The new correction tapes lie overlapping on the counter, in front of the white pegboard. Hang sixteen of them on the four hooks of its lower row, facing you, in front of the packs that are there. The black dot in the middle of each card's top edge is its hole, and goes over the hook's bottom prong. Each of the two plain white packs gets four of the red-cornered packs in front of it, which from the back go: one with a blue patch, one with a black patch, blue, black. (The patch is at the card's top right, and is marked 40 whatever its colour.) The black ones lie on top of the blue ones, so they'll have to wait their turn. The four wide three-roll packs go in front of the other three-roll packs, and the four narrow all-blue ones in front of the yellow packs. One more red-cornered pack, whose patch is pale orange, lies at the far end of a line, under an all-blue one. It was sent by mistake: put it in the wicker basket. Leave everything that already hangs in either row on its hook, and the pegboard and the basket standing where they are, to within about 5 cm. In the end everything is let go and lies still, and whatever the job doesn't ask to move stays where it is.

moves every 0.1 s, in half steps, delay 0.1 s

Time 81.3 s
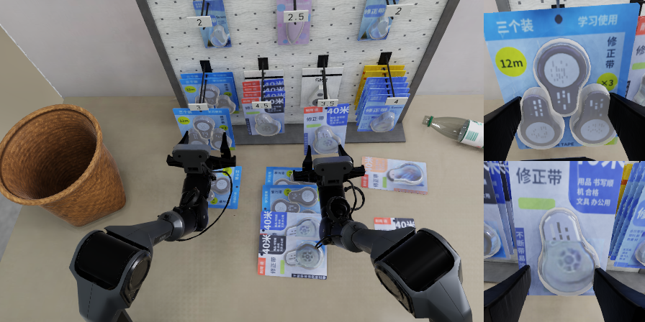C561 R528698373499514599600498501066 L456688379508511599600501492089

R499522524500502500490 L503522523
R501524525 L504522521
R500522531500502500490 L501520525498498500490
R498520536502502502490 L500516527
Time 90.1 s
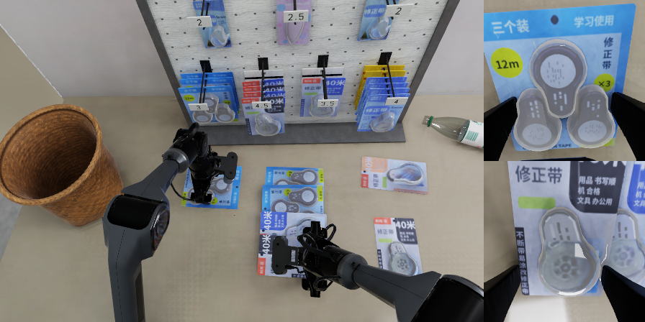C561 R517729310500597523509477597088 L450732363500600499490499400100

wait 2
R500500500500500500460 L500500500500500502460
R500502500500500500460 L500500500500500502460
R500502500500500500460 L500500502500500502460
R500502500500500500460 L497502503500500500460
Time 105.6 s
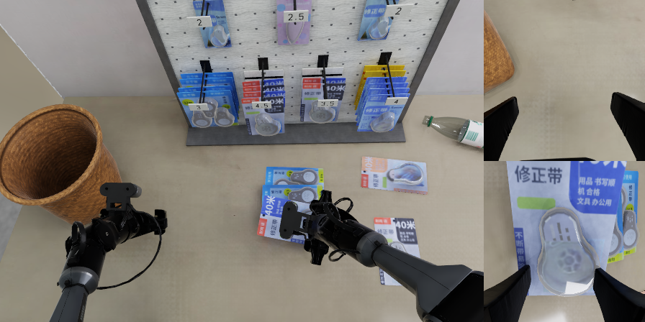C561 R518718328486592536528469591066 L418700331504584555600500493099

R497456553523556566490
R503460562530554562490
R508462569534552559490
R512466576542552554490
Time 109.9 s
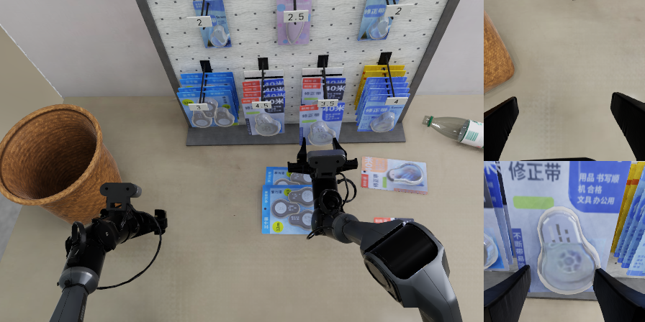C561 R525699379501509600600500499066 L418700331504584555600500493100

R513518552500508500490
R517516545498506498490
R518518529497504497490
R518520520495504497490
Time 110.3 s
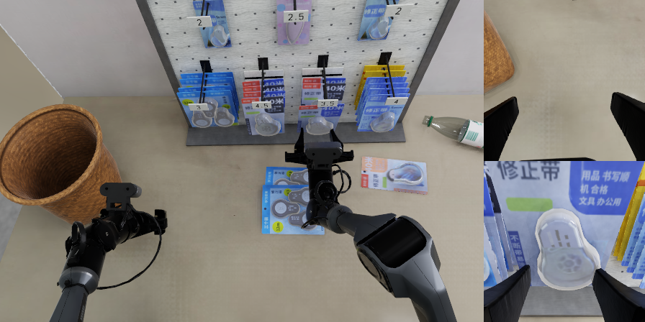C561 R525698386503505600600502497066 L418700331504584555600500493100

R517522514493504496490
R518522512493502496490
R518522510493502496490
R518522510493502496490
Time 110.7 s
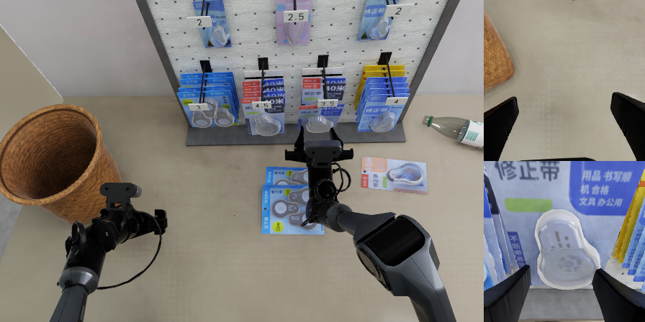C561 R525698387503504600600501496066 L418700331504584555600500493100

R516522510492502498490
R513520507492502500490
R509518504494502501490
R504510501
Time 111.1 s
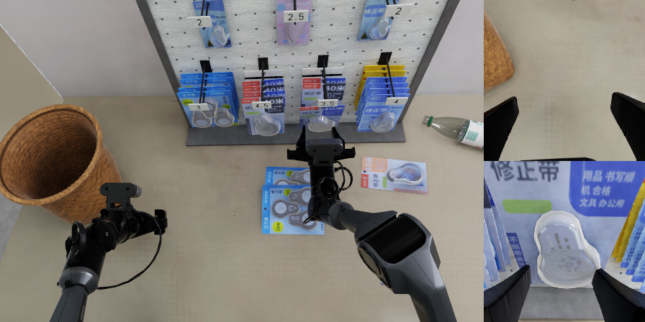C561 R527700388504507600600500496066 L418700331504584555600500493100

hold
R493492494
R489490494
R489490494
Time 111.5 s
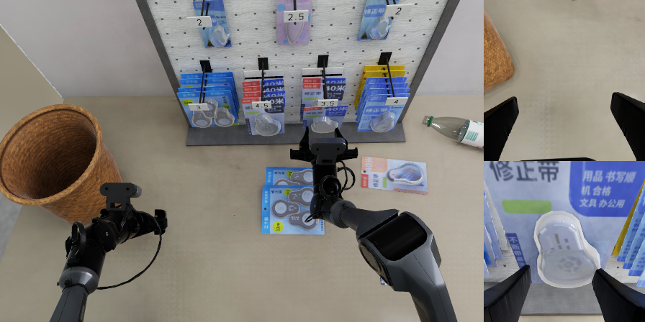C561 R529702389505510599600500495066 L418700331504584555600500493100

R491490494
R493492494
R497496497
hold
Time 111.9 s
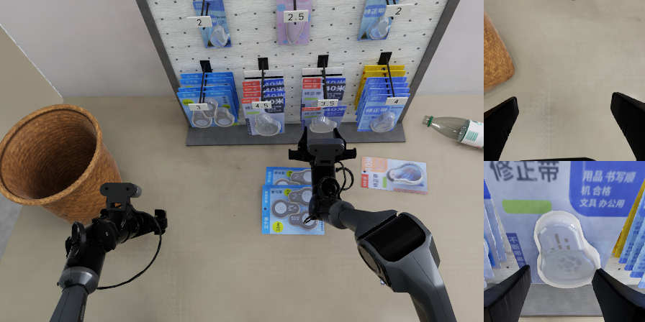C561 R527702388505508600600500495066 L418700331504584555600500493100

hold
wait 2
R502502492498500500490
R501504484496498499490
R501504467493496496490
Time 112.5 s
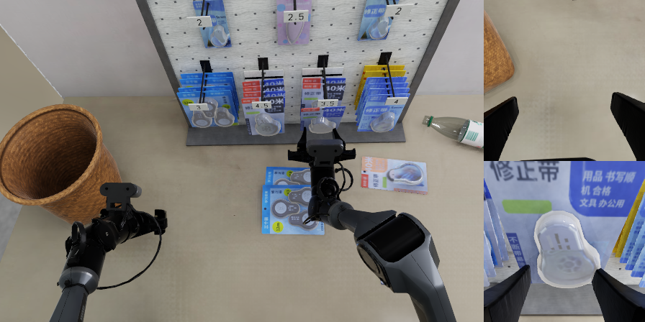C561 R527702387505508600600499495066 L418700331504584555600500493100

R496502454491494496490
R492502441489492494490
R488502434489492494490
R487510417478484499490
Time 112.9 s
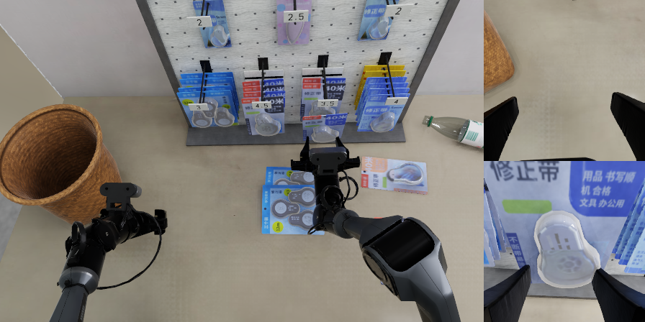C561 R528703380503513599600496498066 L418700331504584555600500493100

R488518403464476507490
R487526387449470518490
R486534374438466521490
R489538363431468524490
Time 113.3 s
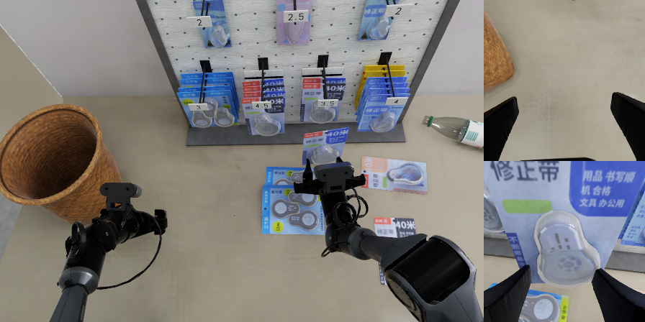C561 R526704363490532594599502510066 L418700331504584555600500493100

R494542356426472523490
R498542346422480518490
R503544341419488513490
R510544339417494505490
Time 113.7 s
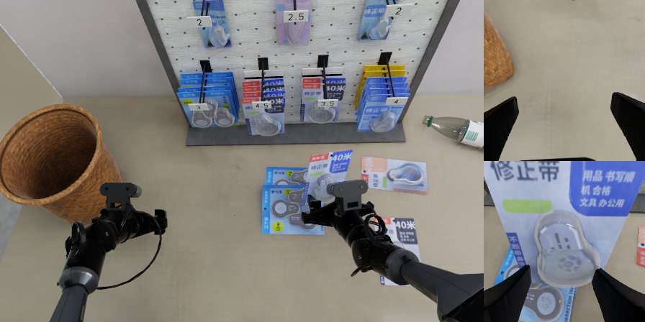C561 R525708340472562573596522518066 L418700331504584555600500493100

R516546338416500498490
R524546340421502487490
R530546341423504475490
R532546349432500465490
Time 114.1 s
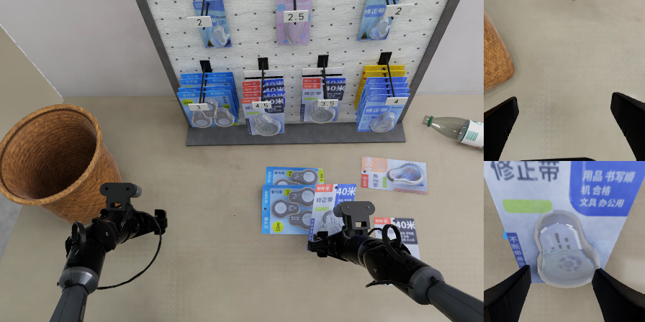C561 R527714315471587540596529507066 L418700331504584555600500493100

R534542360437498458490
R533538386450498459490
R530536406459498461490
R523544441473498472490
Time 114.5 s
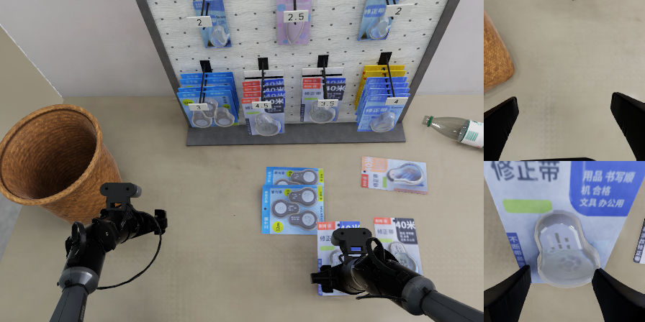C561 R531720294489599510599511501066 L418700331504584555600500493100

R516548471485498483490
R511544488492498490509
R510538492495498493500
R510534494497498493500
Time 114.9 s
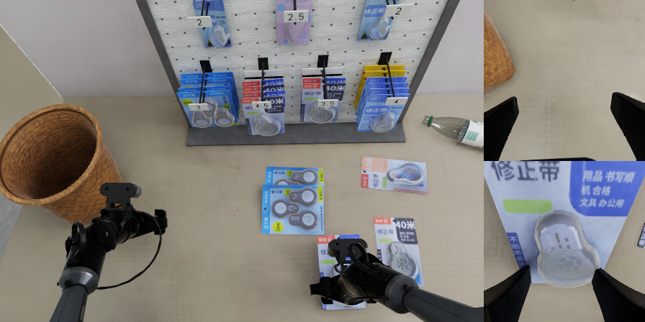C561 R532726289497600503600503500066 L418700331504584555600500493100

R510532492497498495500
R510530490495498495514
R513526488493500494507
R511518488493500494500
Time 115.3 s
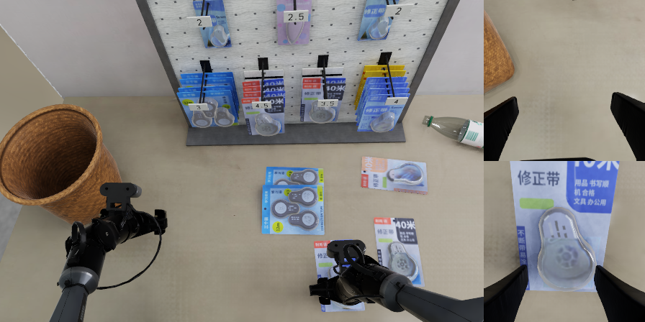C561 R532730290497600504600503501074 L418700331504584555600500493100

R511514488495500495500
R511512488495498495500
R511510488495500495500
R511510488493500494500
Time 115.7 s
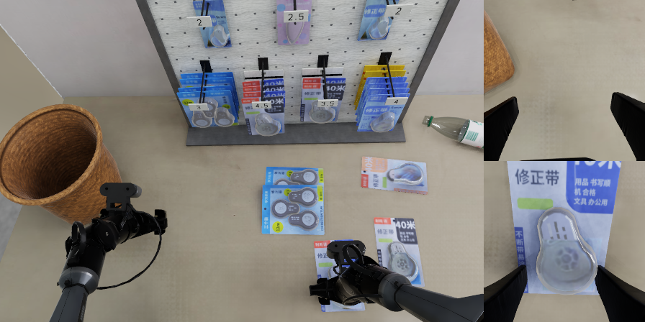C561 R532731290497600504600503501074 L418700331504584555600500493100

R511510488493500494500
R508508490495500495500
R506504491
R505502495
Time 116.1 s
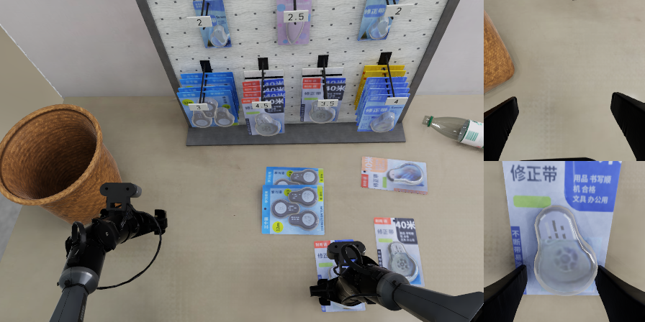C561 R533732289498600503600502501074 L418700331504584555600500493100

R503500497
hold
hold
R502500498498500498460
R502502498498500498460
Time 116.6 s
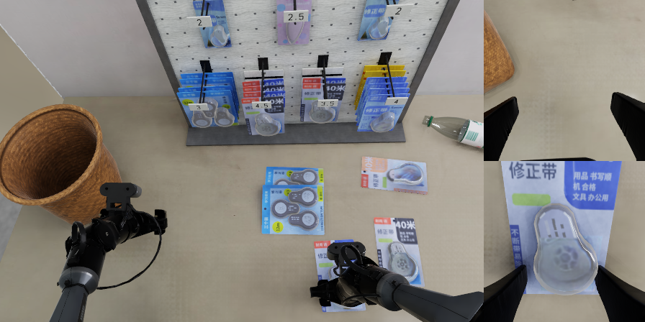C561 R533732289498600502600502501072 L418700331504584555600500493100

R500502500498500500460
R500502500498500500460
R500494500502500500460
R500486500505500503490
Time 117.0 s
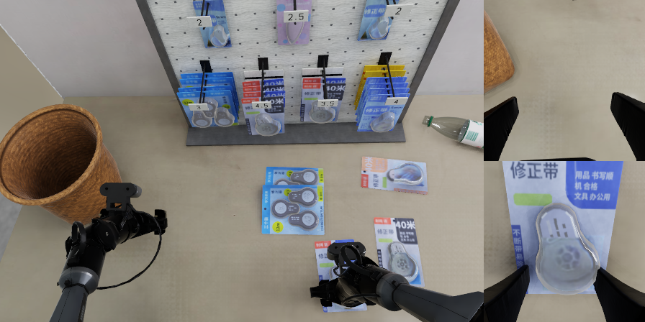C561 R533732289498600502600502501069 L418700331504584555600500493100

R500466502510500510490
R499448504517500516490
R489442534531500527490
R483446562540500535490
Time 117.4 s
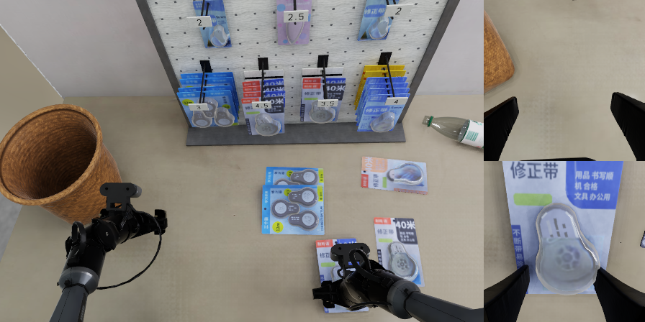C561 R533727288494600506600506501069 L418700331504584555600500493100

R477450599551498538490
R468450628561498538490
R470448651571496532490
R471446664578494525490
